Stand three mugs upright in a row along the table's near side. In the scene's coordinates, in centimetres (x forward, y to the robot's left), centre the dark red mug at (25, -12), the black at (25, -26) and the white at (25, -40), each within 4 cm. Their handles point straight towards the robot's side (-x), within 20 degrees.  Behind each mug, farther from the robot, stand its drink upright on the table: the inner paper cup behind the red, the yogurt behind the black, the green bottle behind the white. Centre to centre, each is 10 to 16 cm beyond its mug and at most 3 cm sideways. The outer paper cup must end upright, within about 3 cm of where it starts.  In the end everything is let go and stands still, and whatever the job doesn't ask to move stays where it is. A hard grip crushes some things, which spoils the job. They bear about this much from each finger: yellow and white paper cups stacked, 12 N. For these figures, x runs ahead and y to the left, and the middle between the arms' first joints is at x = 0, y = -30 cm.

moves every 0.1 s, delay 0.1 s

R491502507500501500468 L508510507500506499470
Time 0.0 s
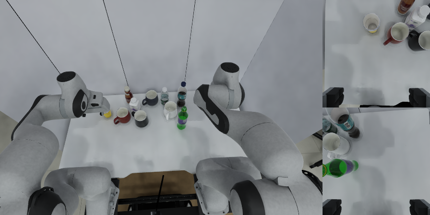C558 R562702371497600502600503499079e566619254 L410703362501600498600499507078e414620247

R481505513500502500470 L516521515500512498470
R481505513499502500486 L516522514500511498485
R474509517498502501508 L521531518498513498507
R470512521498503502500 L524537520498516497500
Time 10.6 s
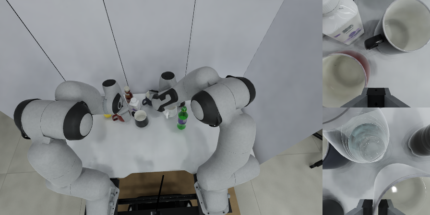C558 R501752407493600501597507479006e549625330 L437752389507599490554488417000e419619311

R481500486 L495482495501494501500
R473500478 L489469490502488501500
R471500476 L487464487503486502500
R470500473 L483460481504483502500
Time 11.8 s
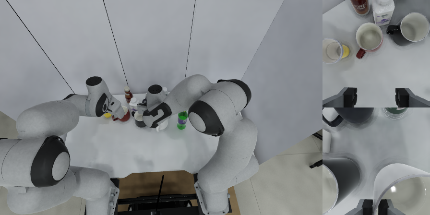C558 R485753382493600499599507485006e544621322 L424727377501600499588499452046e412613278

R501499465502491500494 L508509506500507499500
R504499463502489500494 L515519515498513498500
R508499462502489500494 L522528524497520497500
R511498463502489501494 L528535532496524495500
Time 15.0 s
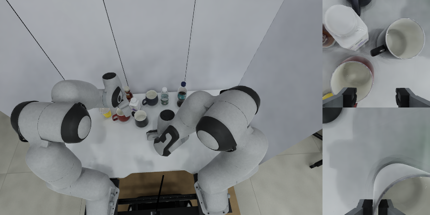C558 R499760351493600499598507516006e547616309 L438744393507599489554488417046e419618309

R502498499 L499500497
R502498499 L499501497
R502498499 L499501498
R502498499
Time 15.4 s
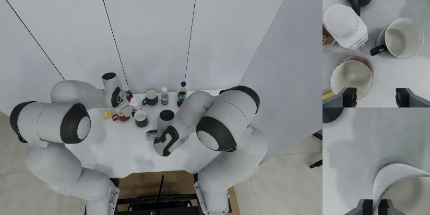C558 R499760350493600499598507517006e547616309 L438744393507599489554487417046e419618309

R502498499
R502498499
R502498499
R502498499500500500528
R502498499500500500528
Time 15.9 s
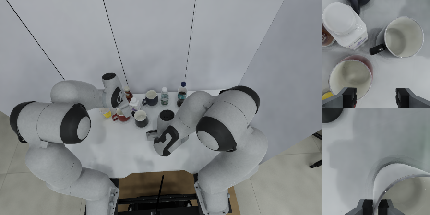C558 R499760350493600499598507517008e547616309 L438744392507599489554487417046e419618308

R502498499500500500524
R503499499
R503500498
R503501498
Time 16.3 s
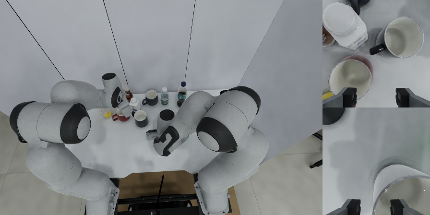C558 R499760351493600499598507517035e547616309 L438744392507599489554487417046e419618308

R503501498
R502492498
R501482499
R502463501
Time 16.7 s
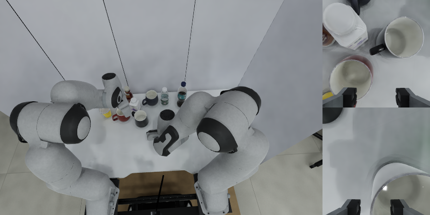C558 R499759350493600498598507516035e548615307 L438744392507599489554487417046e419618308

R504447504
R509436509502500499500
R513432514503501499500
R517432517503501499500
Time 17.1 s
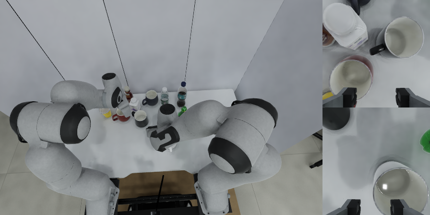C558 R500747351494600497599506516035e553612292 L438744393507599489554487417046e419618308

R520435521503502500500
R522438524
R523440526501502499500
R525443529
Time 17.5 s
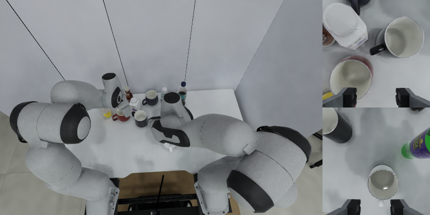C558 R506727355494600499599506514035e562613272 L438744393507599489554487417046e419618308

R527445532501502497500
R533447538502502496527
R539449543501503495527
R540462543501503495516
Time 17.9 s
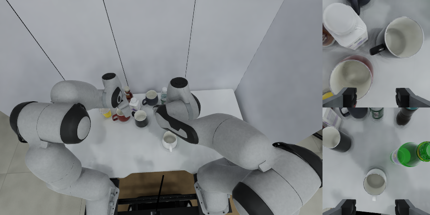C558 R513711362494600499599506511054e565615263 L438744393507599489554487417046e419618308

R537476540501502495500
R531488535501502495500
R525496530500501495500
R516500523499500496500
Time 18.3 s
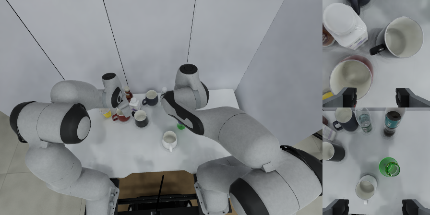C558 R522703371496600501600504507062e565615263 L438744393507599489554487417046e419618308

R514503523499500496500
R513506523498500496500
R513507524498500496500
R513507525498500496500
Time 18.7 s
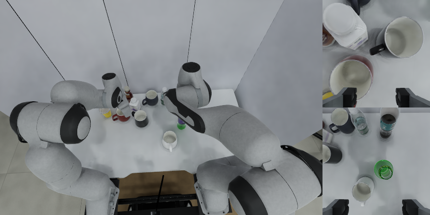C558 R525702372496600501600503506062e564615263 L438744393507599489554487417046e419618308

R513508525499500496500
R513507526499500496500
R513508526500500496500
R511507524500499497500
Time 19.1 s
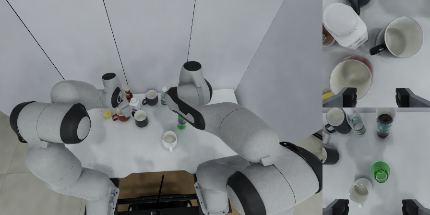C558 R527703374497600500600503505062e564614265 L438744393507599489554487417046e419618308

R509506523500499497500
R507505521500499497500
R506504520500499497500
R506504520500499497500
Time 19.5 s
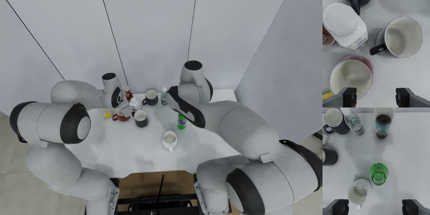C558 R528704375497600500600503505062e563614267 L438744393507599489554487417046e419618308

R506505519500499497500
R505506517
R503507512
R501507506
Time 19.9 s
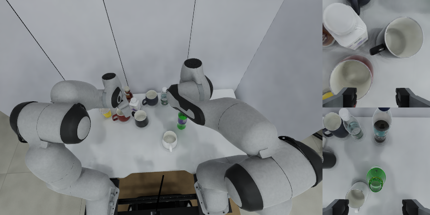C558 R529703379499600501600501506062e563613269 L438744393507599489554487417046e419618308

R500505502
R499502499
R500499497
R500497497
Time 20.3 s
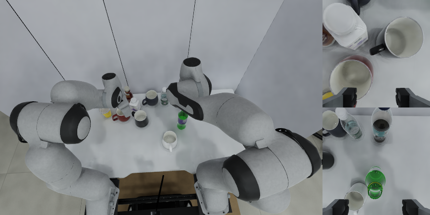C558 R529706381500600499600500506062e562613274 L438744393507599489554487417046e419618308

R500497496
R500497496
R500497496
R500497496
R500498496
R500498496
R500499496
R500501496
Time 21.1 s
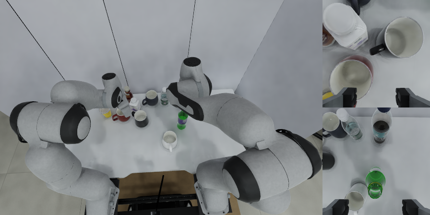C558 R529705381500600500600500506062e562613273 L438744393507599489554487417046e419618308

R500502496
R500503496
R500502497
R500501498
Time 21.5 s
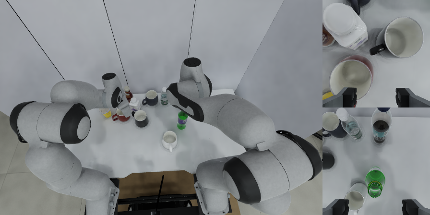C558 R529705380500600500600500506062e562613272 L438744393507599489554487417046e419618308

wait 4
R498508502 L501507502
R496516503 L502514503
R496529504 L502526504
R495540506 L502538505
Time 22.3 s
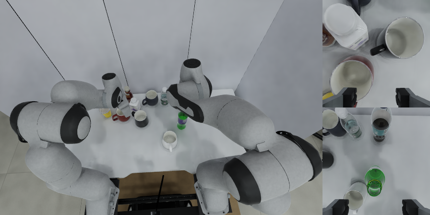C558 R530706380500600500600500506062e562613272 L438745393507599490554488417046e419618309

R496544506 L502543503
R497544506 L503544501
R497536505 L503537499
R497527505 L503530498
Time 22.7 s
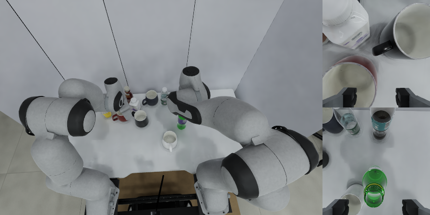C558 R530716378501600501600499506062e562612275 L437755393505599490554489416046e420621316

R497518506 L503519498
R496511507 L503512499
R496508508 L504507500
R496508508 L504505500
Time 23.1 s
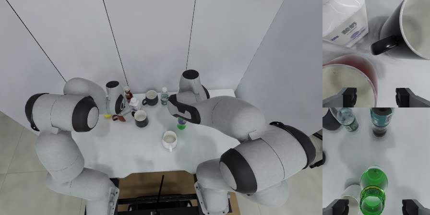C558 R530720378501600500600499506062e561612278 L437760392505599490553489416046e421623320

R496508508 L504505500
R496508508 L503505500
R496507507 L503505500
R497506505 L503505500
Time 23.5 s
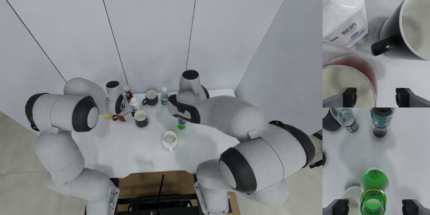C558 R530720379500600501600500506062e561612279 L437760392505599490554488416046e421623320

R498503504 L502504500
R498499504 L501503501
R499497504500500500460 L501501501500500500460
R499496502500500500460 L500500502500500500460
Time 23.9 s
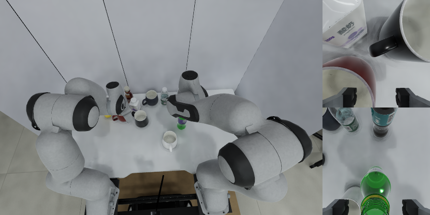C558 R529722379500600500600500506054e561612282 L438761392506599489554488417039e421624321

R500497500500500500460 L500499502501500500469
R501498499500500500468 L500499501500500500490
R501498499500500500468 L500499501500500500495
R501498499500500500468 L500499501500500500495
